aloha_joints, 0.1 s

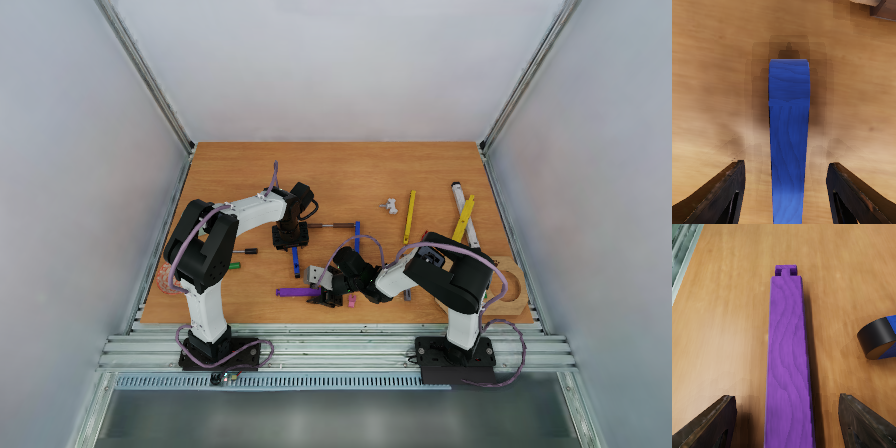R joints 56 110 36 33 -28 -21, 162 76 14, -1 82 -57, 100 0 -2, 54. L joints -29 112 73 -50 0 -39, 303 135 22, 0 0 -100, 16 -99 0, 45. Camera -107 4 858, 51 0 -86, 0 -100 0
[-0.509, 1.962, 1.268, -0.880, 0.001, -0.672, 0.49, 0.980, 1.920, 0.628, 0.583, -0.489, -0.371, 0.58]

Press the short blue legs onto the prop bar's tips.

[-0.509, 1.962, 1.268, -0.880, 0.001, -0.671, 0.44, 0.980, 1.920, 0.628, 0.584, -0.489, -0.371, 0.58]
